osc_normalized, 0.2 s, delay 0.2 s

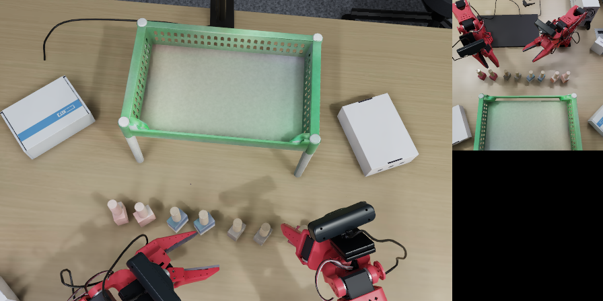R 159 -116 111, 52 23 -82, -8 -95 -31, 41. L 129 45 111, 64 -68 -36, 74 67 7, 54. Camera 4 7 831, 36 1 -93, 6 -100 2

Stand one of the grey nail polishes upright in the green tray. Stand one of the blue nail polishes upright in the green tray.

[0.003, 0.109, -0.026, -0.113, -0.423, 0.367, 0.37, 0.132, 0.098, -0.016, -0.064, -0.089, 0.216, 0.32]
